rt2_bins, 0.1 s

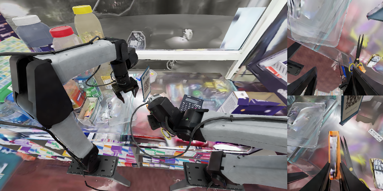R 210 -10 118, 65 36 -67, 49 -87 0, 16. L 263 116 173, -7 -9 -99, 59 -80 3, 59. Camera -81 -4 559, 68 9 -72, 8 -100 -4

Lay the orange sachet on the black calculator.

0 132 119 127 128 127 119 250 127 135 132 130 123 123 99
